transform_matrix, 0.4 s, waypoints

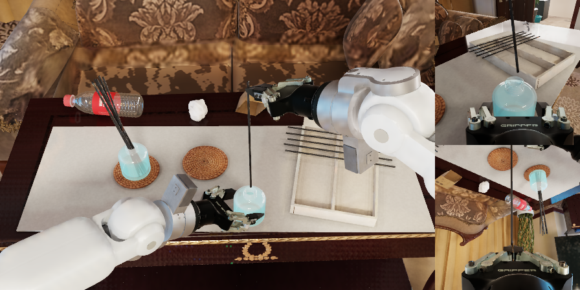R 661 -43 337, 69 59 -42, -63 77 4, 2. L 643 -51 36, 51 -70 -49, -81 -59 0, 68. Camera 8 -3 886, 69 2 -72, 1 -100 -2
right matrix: -0.348 -0.633 0.691 0.661 -0.234 0.773 0.590 -0.043 -0.908 0.043 -0.417 0.337; gripper: 0.002
left matrix: 0.287 -0.811 0.510 0.643 -0.402 -0.585 -0.704 -0.051 0.870 -0.003 -0.494 0.036; gripper: 0.068

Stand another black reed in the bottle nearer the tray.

right matrix: -0.349 -0.634 0.690 0.665 -0.232 0.772 0.591 -0.038 -0.908 0.046 -0.417 0.329; gripper: 0.000
left matrix: 0.290 -0.811 0.508 0.642 -0.405 -0.585 -0.703 -0.051 0.867 -0.002 -0.498 0.033; gripper: 0.058
